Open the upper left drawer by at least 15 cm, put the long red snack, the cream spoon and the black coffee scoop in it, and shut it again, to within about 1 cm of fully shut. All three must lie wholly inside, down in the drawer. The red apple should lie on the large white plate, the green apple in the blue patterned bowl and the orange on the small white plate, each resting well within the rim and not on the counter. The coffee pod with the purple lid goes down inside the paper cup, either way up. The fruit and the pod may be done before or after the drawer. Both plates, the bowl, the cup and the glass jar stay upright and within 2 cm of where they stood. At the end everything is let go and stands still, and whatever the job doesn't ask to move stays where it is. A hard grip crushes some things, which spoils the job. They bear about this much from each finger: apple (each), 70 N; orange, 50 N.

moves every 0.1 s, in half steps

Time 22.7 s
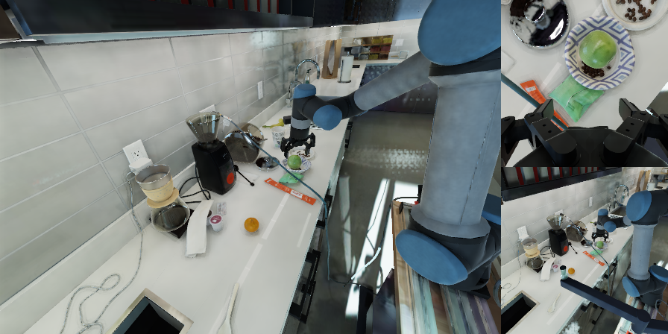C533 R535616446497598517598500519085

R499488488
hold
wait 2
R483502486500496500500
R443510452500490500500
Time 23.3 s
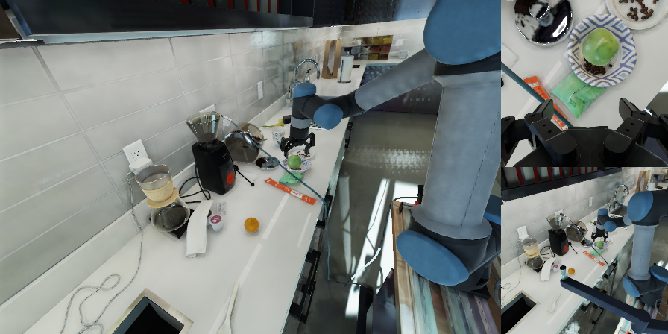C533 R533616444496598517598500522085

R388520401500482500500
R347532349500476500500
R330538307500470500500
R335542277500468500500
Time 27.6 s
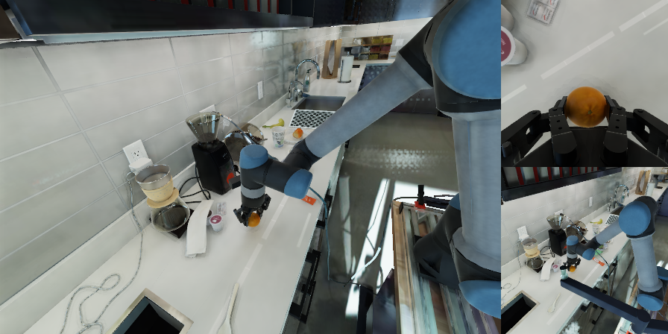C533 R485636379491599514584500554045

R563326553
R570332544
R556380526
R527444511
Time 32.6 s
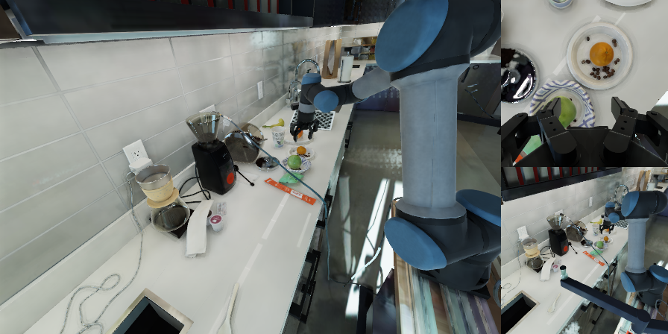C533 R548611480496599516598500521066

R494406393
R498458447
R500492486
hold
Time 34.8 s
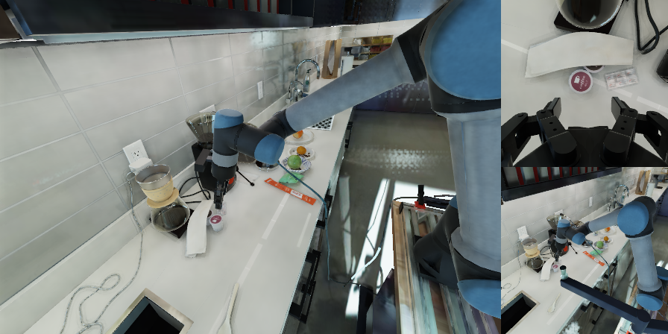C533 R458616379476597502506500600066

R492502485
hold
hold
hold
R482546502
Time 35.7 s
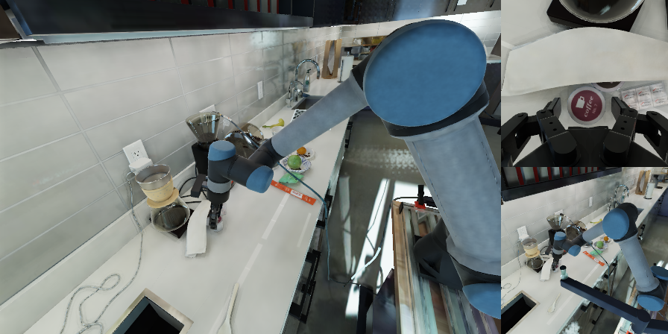C533 R450638378476597502505500600066

hold
hold
hold
R500498500500500500460
R500496500500500500460
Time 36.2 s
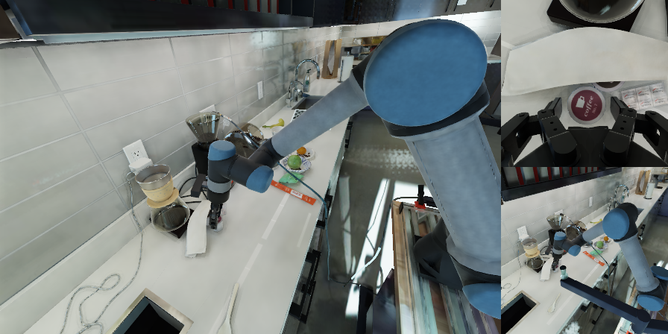C533 R450638378476597501505500600056

R498496500500500500460
R498494502500500500460
R500494500500500500460
R500494500500500500460
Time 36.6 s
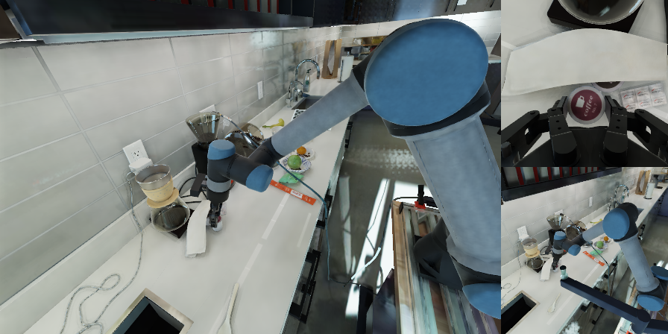C533 R450637378476597501505500600047

R500496500500500500460
hold
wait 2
R511476509500506500490
R541418533500524500490
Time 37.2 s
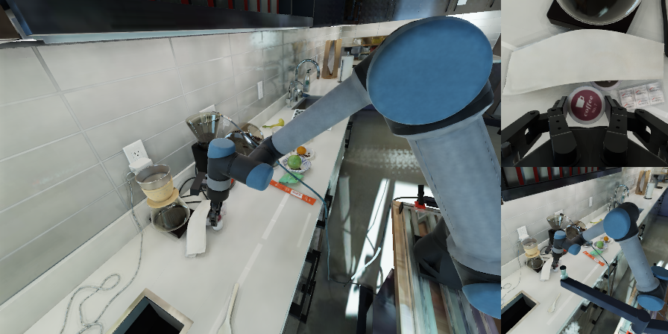C533 R451634380476597502507500600047

R581350555498546498490
R612314560498560498490
R619326549500558500490
R591380530502542500490
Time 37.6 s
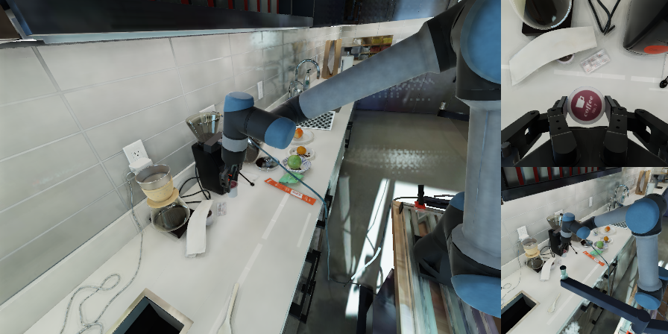C533 R470604389479597509540500592047

R547446513500520500490
R514490503498506500490
R502504502
hold
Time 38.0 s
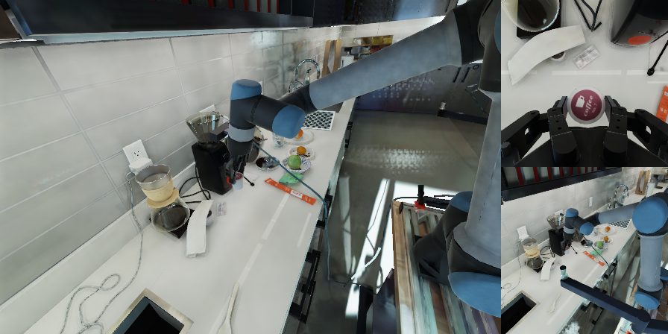C533 R473600390479597510545500589047

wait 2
R508502521
R527498581500504498490
R559492663500508498490
R597488734500510498490
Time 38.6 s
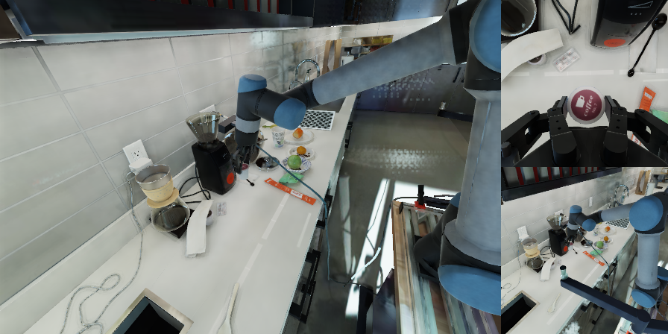C533 R480598409480597511548500588047

R640486771498512500490
R601492678498508500490
R624490676500508500490
R653488684500508500490
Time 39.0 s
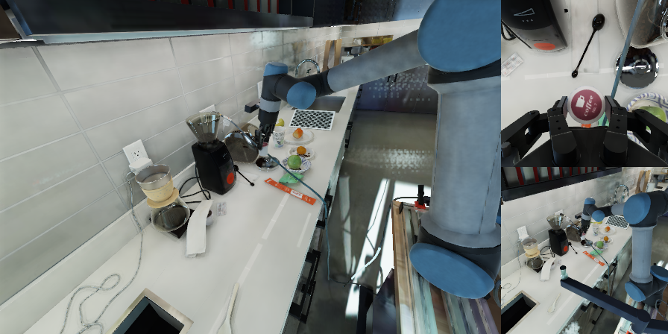C533 R503596447481597512553500585047

R636490660500508500490
R627492626500508500490
R619494605500506500490
R625494606500506500490
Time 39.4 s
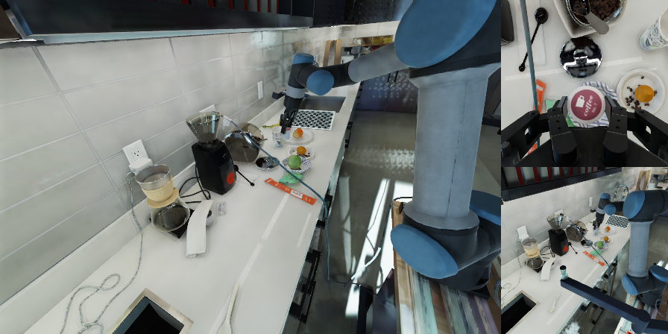C533 R529594472481597513557500582047

R556500544
R513502511
hold
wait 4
R497500510500504500490
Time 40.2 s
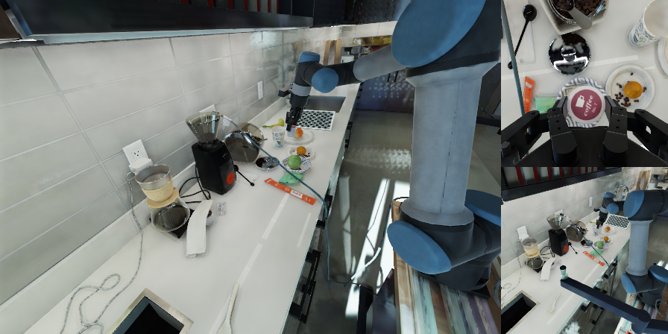C533 R533594476481597513558500582047

R494498536500512500490
R488498571498524500490
R485500605498536498490
R482506631498548498490
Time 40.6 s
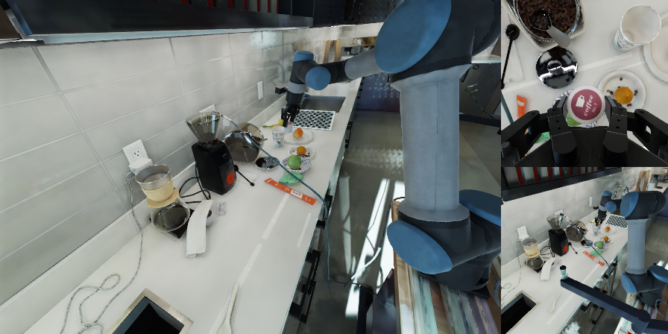C533 R530594490484598515570500571047

R480512645500554498490
R480520649500558500490
R480528643500558500490
R482534631502556500490
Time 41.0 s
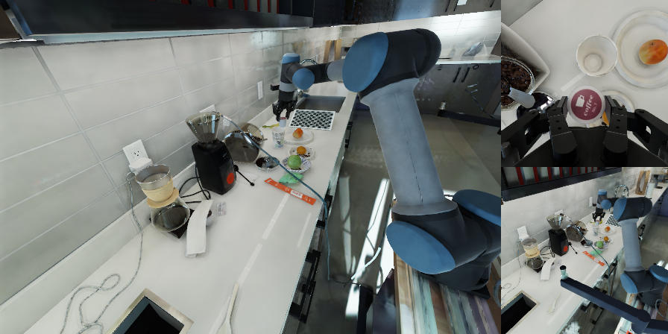C533 R527597517491597520591500541047

R484538615502552500490
R488536595504546500490
R492532570502536500490
R495522542502522500490
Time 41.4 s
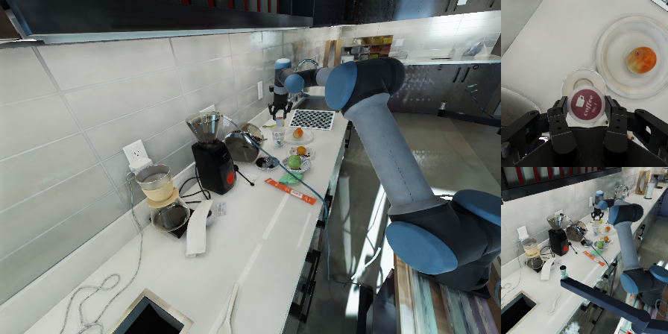C533 R525603533496597524599500515047

R498512516500510500490
R500504504
hold
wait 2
R496532502
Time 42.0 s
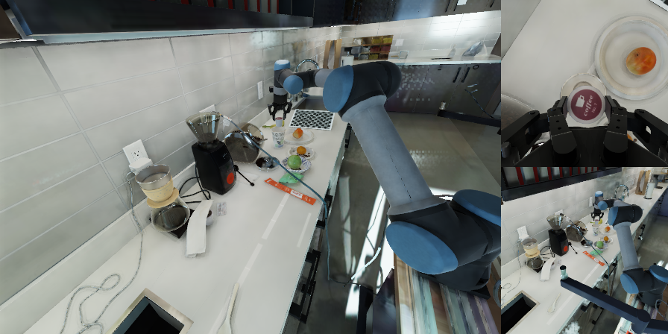C533 R525604535497597524599500513047

R491590505
R491614505
R496576504
R498526500
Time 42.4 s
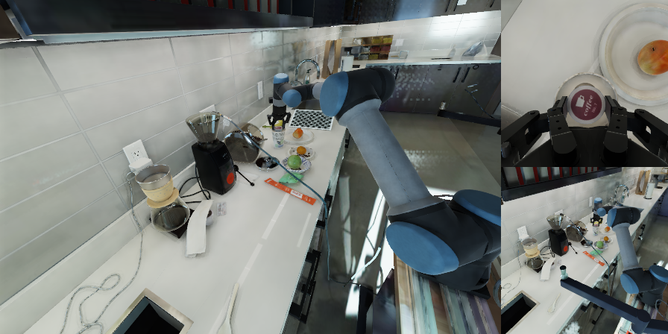C533 R524618535497597524599500513047

hold
hold
hold
R500500500500500500514
R500500500500500500511
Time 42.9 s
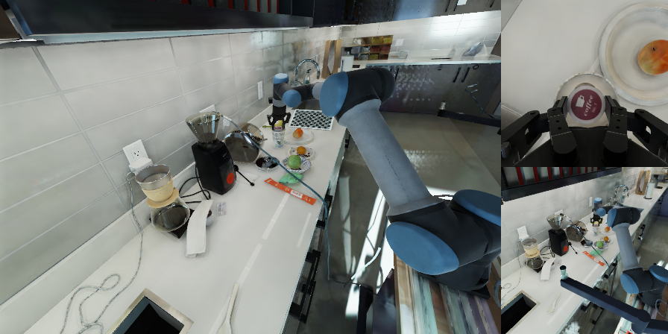C533 R523619535497597524599500513050

R500500500500500500511
R500500500500500500505
hold
hold
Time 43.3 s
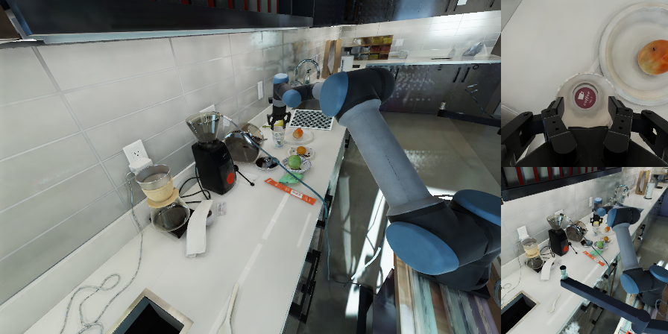C533 R523619535497597524599500513058

hold
R502494498500496500500
R507480495504488498500
R513458487508474497500
R520434482513462495500
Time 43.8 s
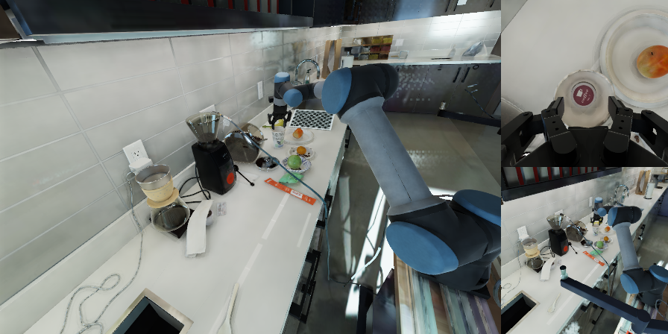C533 R525615534496596526597498523058

R525416475515454494500
R530406467517448492500
R533402459521444490500
R533402455521442488500
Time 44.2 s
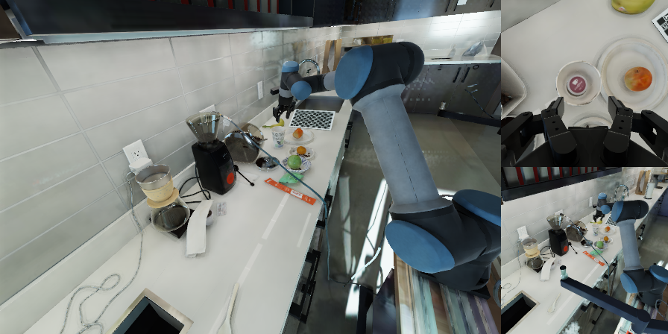C533 R530601527491594534584489553058

R533408453523446488500
R531416453522450486500
R529430457519458488500
R522444466515468490500
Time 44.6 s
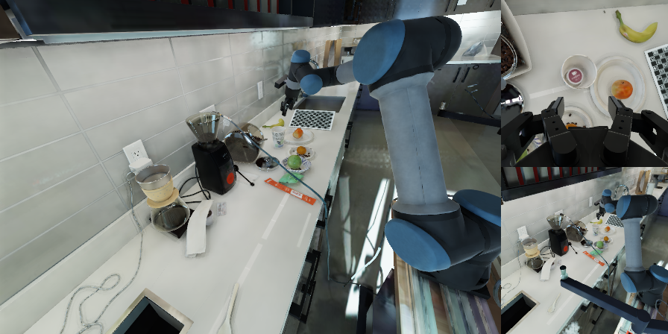C533 R535588519487590542563475573058

R514462479511480495500
R507478491504492498500
R502488496
R502490500
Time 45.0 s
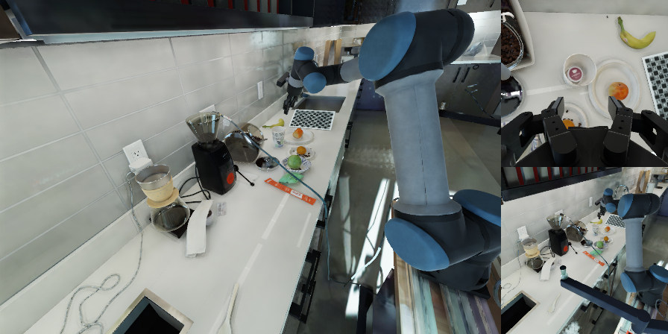C533 R536586517486589543558472576058

R502490500
R502490500
R502492500
R502494500
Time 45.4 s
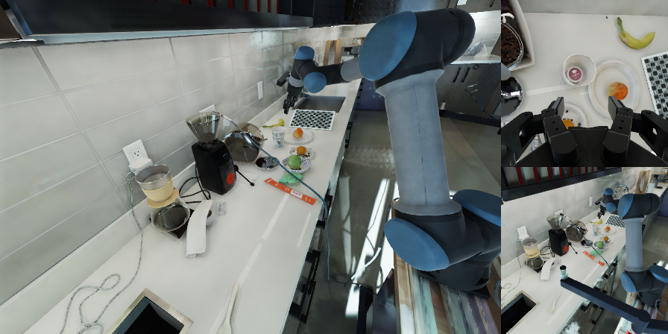C533 R536585517486589543558472576058

R502494500
R500496500
hold
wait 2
R489502491
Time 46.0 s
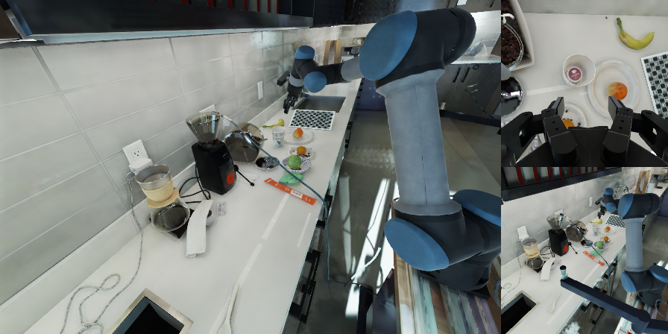C533 R536585517486589544558472576058

R460514463
R418532423498498500500
R379552374494496499500
R352568327492496497500
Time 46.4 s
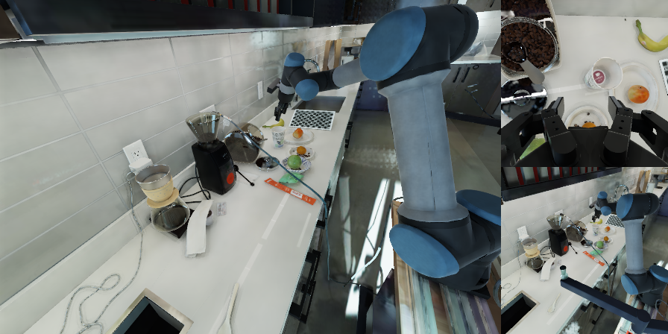C533 R520591501485590541557473578058

R339580281492496497500
R341588239494496497500
R403556322
R417560302498498498500
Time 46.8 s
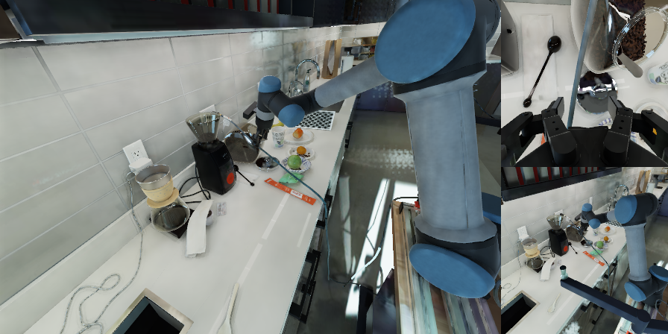C533 R496604462486591538555475580058

R426572253498496496500
R437564280
R466560275500496496500
R488568239502496496500
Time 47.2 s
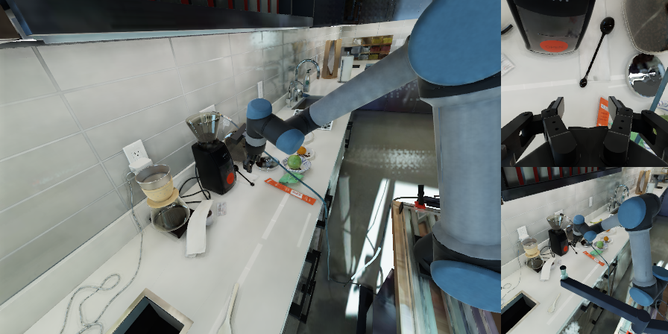C533 R486616420487592537552475581058

R495560270
R524552283504496498500
R556558265506496499500
R551550292504496498500
